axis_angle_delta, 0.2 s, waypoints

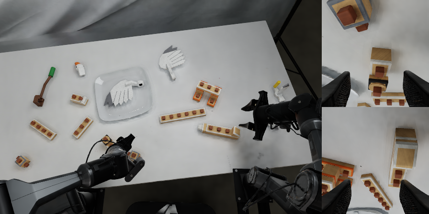R 215 -298 118, 27 39 -88, -93 34 -13, 55. L 165 173 78, 39 23 -89, -65 76 -9, 57. Camera -20 -13 840, 40 1 -92, -11 -99 -6

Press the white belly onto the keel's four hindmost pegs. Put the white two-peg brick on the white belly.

right position: -1.9 0.8 -1.6; rotation: 0.49 0.87 0.00 5.2; gripper: 5.6
left position: -0.2 0.4 -0.4; rotation: 0.84 0.07 -0.53 6.5; gripper: 5.6
